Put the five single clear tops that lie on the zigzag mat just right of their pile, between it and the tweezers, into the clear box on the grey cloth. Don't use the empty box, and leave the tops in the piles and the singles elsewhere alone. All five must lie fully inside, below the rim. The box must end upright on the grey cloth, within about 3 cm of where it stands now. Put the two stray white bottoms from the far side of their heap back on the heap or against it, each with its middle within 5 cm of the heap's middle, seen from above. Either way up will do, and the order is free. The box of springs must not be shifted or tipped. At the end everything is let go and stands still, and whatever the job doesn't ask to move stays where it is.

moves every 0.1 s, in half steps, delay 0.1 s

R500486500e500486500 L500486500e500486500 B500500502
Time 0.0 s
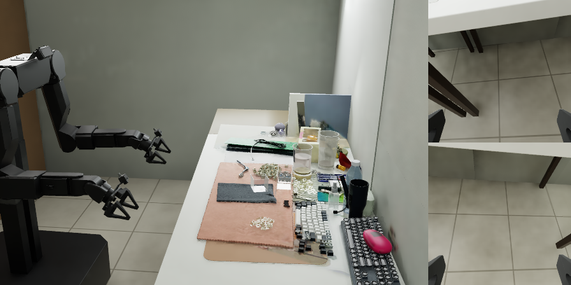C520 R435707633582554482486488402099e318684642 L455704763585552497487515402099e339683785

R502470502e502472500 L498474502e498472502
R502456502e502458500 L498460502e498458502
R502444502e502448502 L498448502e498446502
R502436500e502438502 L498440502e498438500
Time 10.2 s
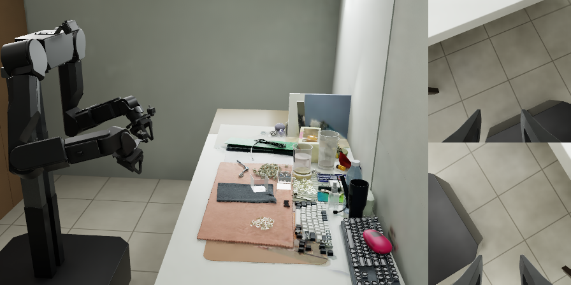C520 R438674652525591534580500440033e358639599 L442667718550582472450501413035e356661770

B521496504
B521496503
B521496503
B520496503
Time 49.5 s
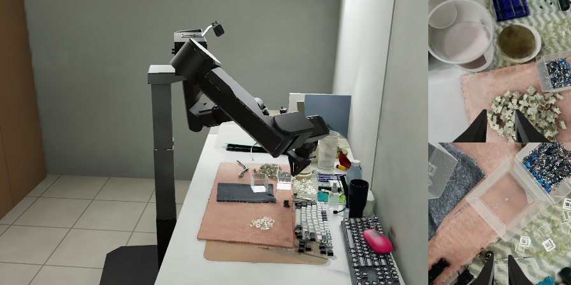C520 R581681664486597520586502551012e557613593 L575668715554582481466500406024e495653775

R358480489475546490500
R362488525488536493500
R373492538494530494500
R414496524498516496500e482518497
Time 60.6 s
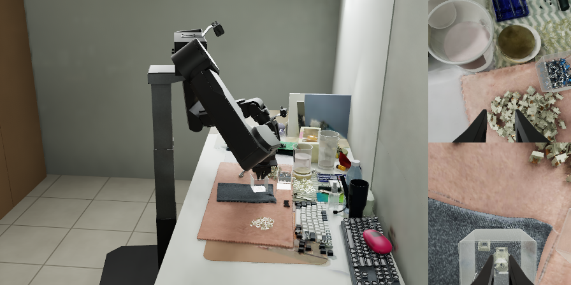C520 R552688666496594534599498516016e541616578 L576668715554582481466500406024e495653775

R498508506
R498508506
R498508506
R502490504
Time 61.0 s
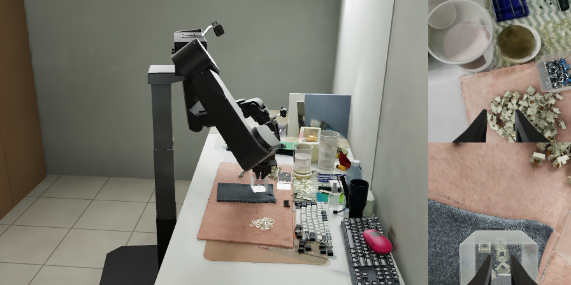C520 R552688666496594534599499516016e541616578 L576668715554582481466500406024e495653775

R506472502
R518444503498490498507
R528422502494480494507
R576434504493474487505
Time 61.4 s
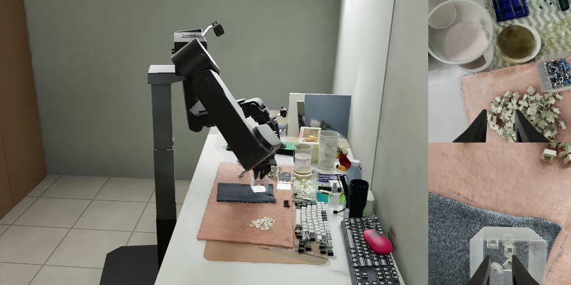C520 R552683665491595529598502521022e545614580 L576668715554582481466500406024e495653775

R604464500491472487500
R625492495485474491500
R631502488483476491500
R635502486483478489500e562472563
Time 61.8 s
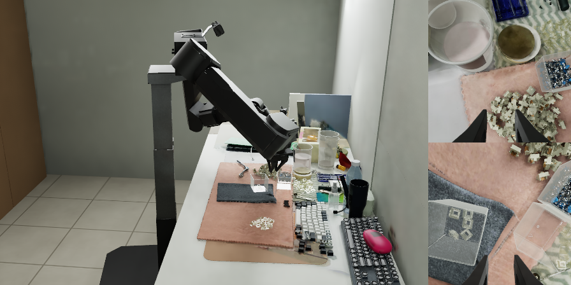C520 R567679665491597522591499542023e555608586 L576668715554582481466500406024e495653775

R636502484481476489500e555474566
R631506490485478491500
R637504494485480489500
R613522494491492491500
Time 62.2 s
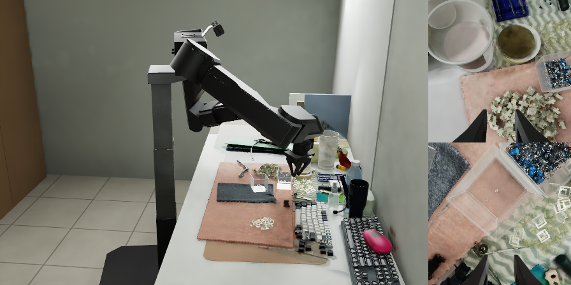C520 R592684662493600506578501563023e566604600 L576668715554582481466500406024e495653775

R588538499
R551544494
R533540490
R521530494e512492527
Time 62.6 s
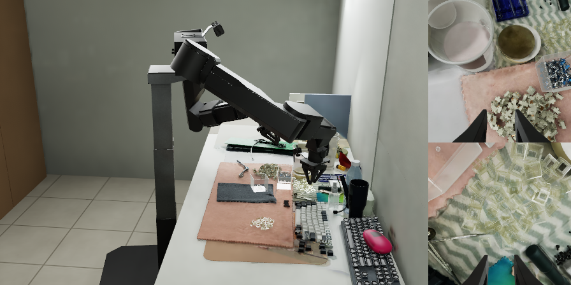C520 R602693663495600506578500563023e570604610 L576668715554582481466500406024e495653775

R510526497
R510508497
R514494501
R512490501
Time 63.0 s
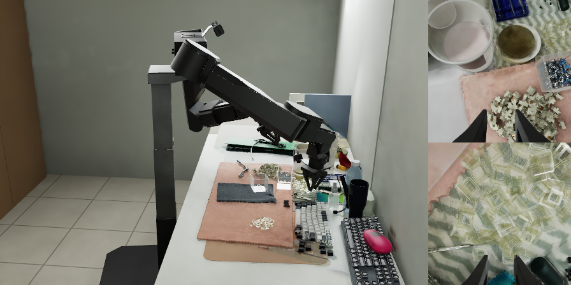C520 R602697662494600506578501562023e571605613 L576668715554582481466500406024e495653775

R512490499
R512490499
R512490501
R512490499
R510492501
R506494500
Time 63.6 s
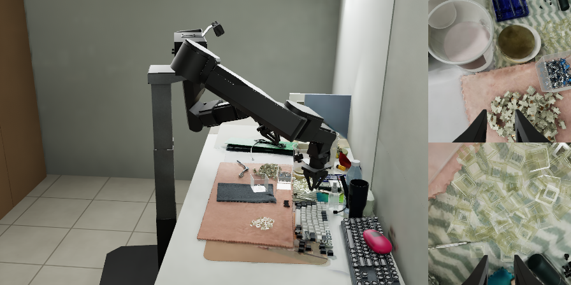C520 R603697662495600506578500562023e571604613 L576668715554582481466500406024e495653775

hold
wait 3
R500504500
R502510500
R502512498
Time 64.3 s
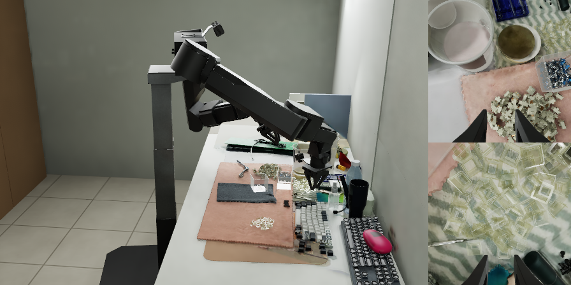C520 R604697662496600506578500562023e572604614 L576668715554582481466500406024e495653775

R500514498
R498510498
R496506498
R494504500
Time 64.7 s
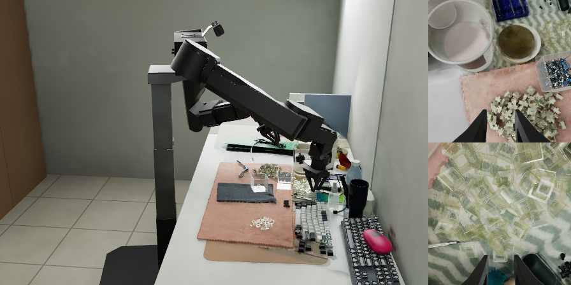C520 R605698662496600506578500562023e572604615 L576668715554582481466500406024e495653775

R494504500
R494504500
R494504500
R494504500
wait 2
R496502500
R494504500
R492504499
R492504499
R492504499
R492504499
R492504499
R492504499
R492504499
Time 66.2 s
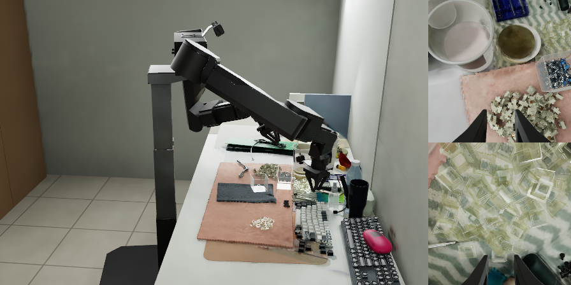C520 R605698662496600506578499562023e572605615 L576668715554582481466500406024e495653775

R494502500
hold
hold
hold
R500498500500500500486
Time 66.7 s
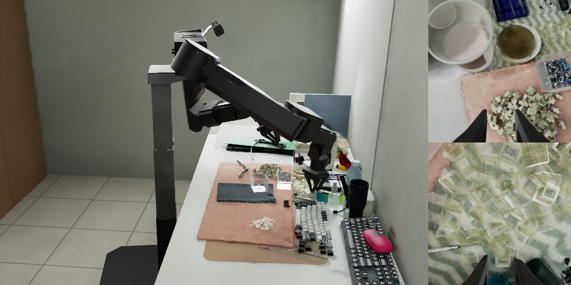C520 R604699662496600506579500562023e572605615 L576668715554582481466500406024e495653775

R500498500500500500486
R500498500500500500493
hold
hold
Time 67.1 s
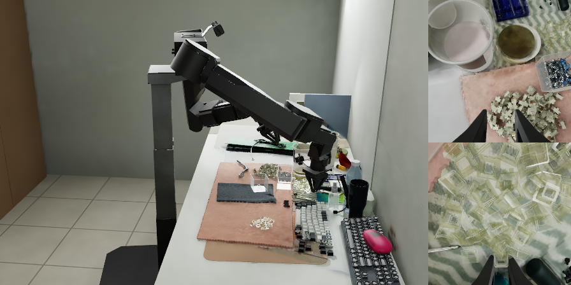C520 R604699662496600506579500562012e572605615 L576668715554582481466500406024e495653775

hold
R504492498
R506486494
R508472495
R510458497
R494440494502506498500
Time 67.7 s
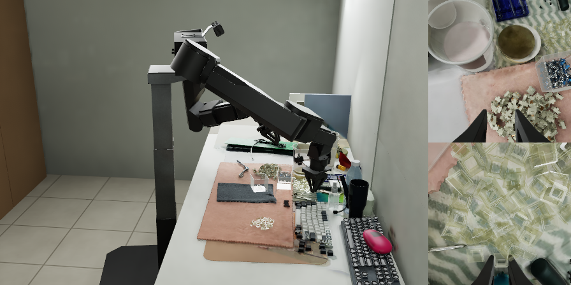C520 R603698661494600504578502562012e571605612 L576668715554582481466500406024e495653775

R489424489502512496500
R463416485504518496500
R437422483504522496500
R404450495504522498500
